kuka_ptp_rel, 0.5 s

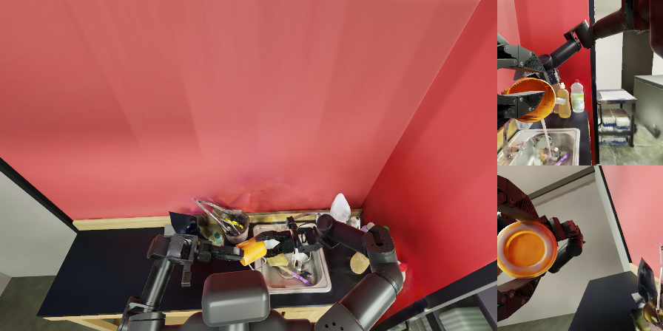R joints -92 -56 120 -89 -150 60 42, 347 -62 341, -13 99 2, -28 -2 -96, 83. L joints -16 27 -12 -109 -7 -66 -67, 297 -3 385, -7 -98 -20, 6 20 -98, 32. Camera -65 -53 1286, 68 0 -73, -3 -100 -3

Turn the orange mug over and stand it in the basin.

R: PTP_REL {A1 -0.07, A2 -0.01, A3 0.04, A4 -0.02, A5 -0.03, A6 0.03, A7 -0.03}
R: GRIP(61.3)
L: PTP_REL {A1 -1.67, A2 -1.98, A3 -1.42, A4 1.86, A5 -1.46, A6 -0.07, A7 -0.15}
L: GRIP(0.0)
